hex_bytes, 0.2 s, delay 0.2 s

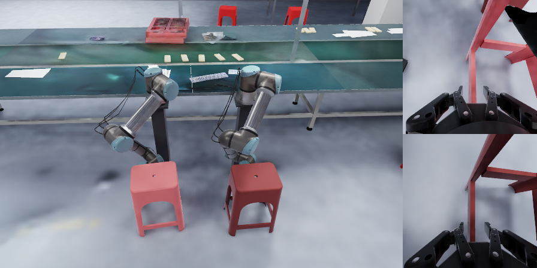R 332 1645 1227, 12 98 -15, 11 -17 -98, 58. L -318 1646 1235, 32 94 -12, 16 -18 -97, 58. Camera 1745, 0 64 77, 100 0 0

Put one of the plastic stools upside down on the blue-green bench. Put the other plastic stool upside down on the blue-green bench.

7FE7FE81980080080058C80380181180080080058C
